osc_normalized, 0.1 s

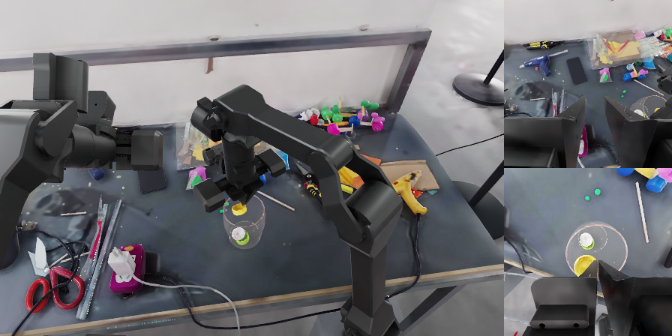R 277 -30 140, -3 -2 -100, 44 -90 1, 0. L 294 181 295, 65 -11 -76, -16 -99 1, 22. Camera -132 3 699, 66 -9 -74, -13 -99 0

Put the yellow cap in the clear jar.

[0.001, 0.000, -0.039, 0.000, 0.000, 0.000, 1.00, 0.000, 0.000, 0.000, 0.000, 0.000, 0.000, 0.50]
